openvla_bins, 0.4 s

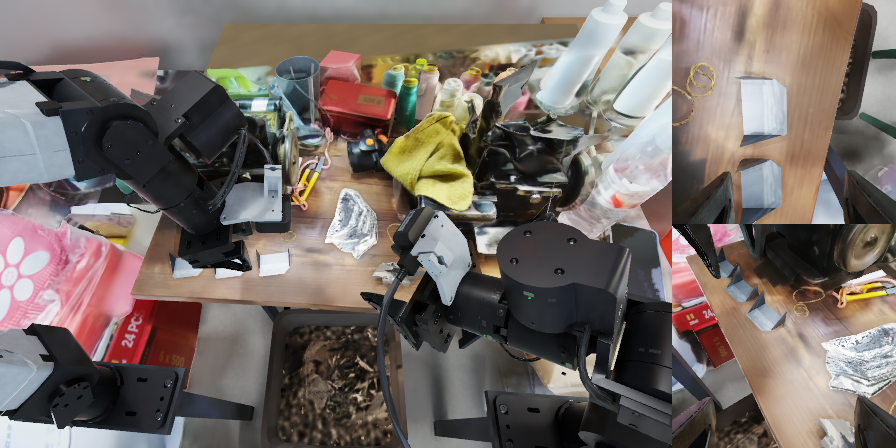R 61 60 399, -71 -15 69, 55 -73 41, 70. L -129 32 472, 29 50 82, 12 83 -55, 55. Camera 515, -4 -52 -86

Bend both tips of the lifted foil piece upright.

128 128 128 128 128 128 186 115 128 116 126 107 142 142
